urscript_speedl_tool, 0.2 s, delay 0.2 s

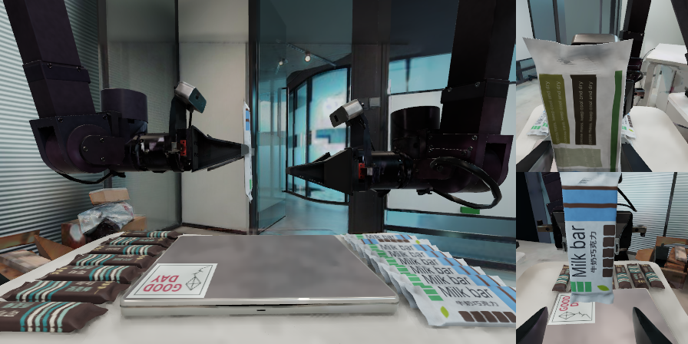R 58 18 354, -100 1 3, 3 3 100, 62. L -24 -12 355, 100 -2 0, -1 -3 -100, 49. Camera 181, 0 5 100, 100 0 0

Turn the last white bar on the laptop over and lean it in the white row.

speedl(in_tool([0.008, 0.001, 0.054, 0.04, 0.00, -0.02]), a=5) # right
rq_move(76) # right
speedl(in_tool([0.000, 0.000, 0.000, 0.00, 0.00, 0.00]), a=5) # left
rq_move(236) # left
